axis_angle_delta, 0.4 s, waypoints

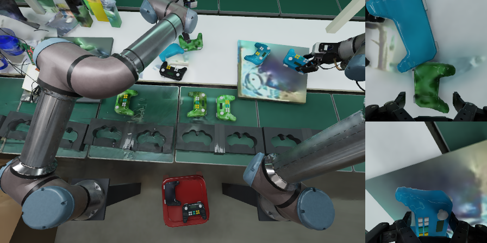R 615 -580 120, 38 27 -89, -78 61 -15, 72. L 813 -29 94, 5 -34 -94, 99 15 -1, 88. Camera 85 0 757, 33 0 -94, 0 -100 0

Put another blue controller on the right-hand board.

right position: 0.5 0.3 -1.9; rotation: -0.78 0.35 -0.51 1.1; gripper: 3.2
left position: 0.0 -0.7 -2.2; rotation: -0.90 0.06 -0.44 0.1; gripper: 8.7
